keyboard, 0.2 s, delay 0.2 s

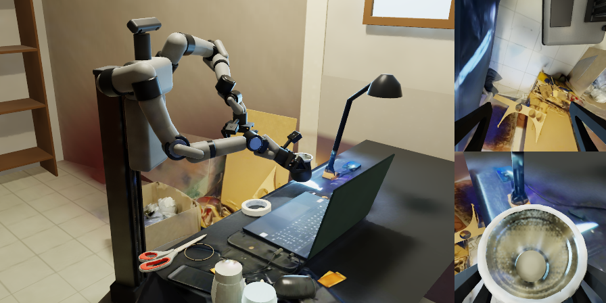R 285 631 1570, 79 51 33, 38 1 -93, 73. L 48 571 1641, -1 100 -1, -93 -1 37, 89. Camera 722, 0 34 94, 100 0 0

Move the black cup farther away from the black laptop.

R> d2 f14 w2 e1 x41
